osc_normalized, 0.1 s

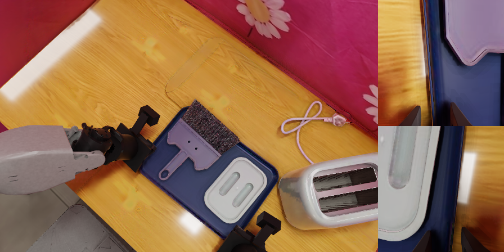R 487 -237 19, 41 26 -87, 20 -96 -20, 24. L 488 66 19, 43 -19 -88, -1 -98 20, 23. Camera 430 -124 819, 20 18 -96, 67 -74 0

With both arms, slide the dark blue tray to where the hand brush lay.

[0.003, 0.003, -0.005, 0.002, 0.001, 0.005, 0.77, 0.005, 0.002, -0.010, 0.000, 0.000, 0.000, 0.77]
